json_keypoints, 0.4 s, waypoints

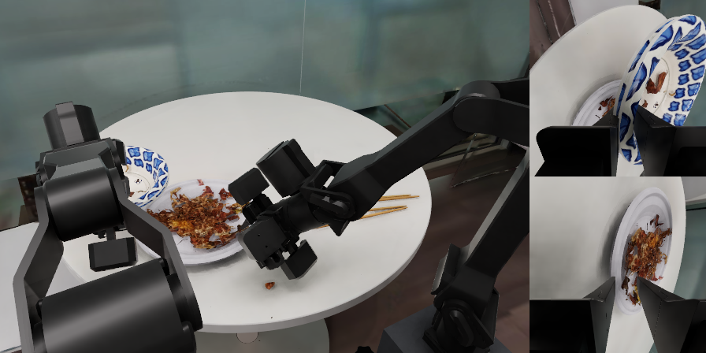R 302 -20 60, 64 31 -70, 63 30 71, 25. L 378 179 128, 64 -15 -75, 73 -17 66, 7. Camera -172 189 558, 72 -36 -59, -45 -90 0
{"right": {"points": [225.6, -57.4, 144.5, 288.2, -27.0, 44.3, 316.5, -13.4, 76.0]}, "left": {"points": [300.4, 196.3, 217.8, 387.6, 176.3, 136.6, 367.6, 180.9, 118.6]}}

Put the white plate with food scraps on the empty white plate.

{"right": {"points": [220.3, -60.2, 166.2, 280.9, -30.7, 63.8, 312.9, -15.4, 99.5]}, "left": {"points": [300.4, 196.4, 217.7, 385.0, 176.9, 134.2, 370.3, 180.2, 121.0]}}
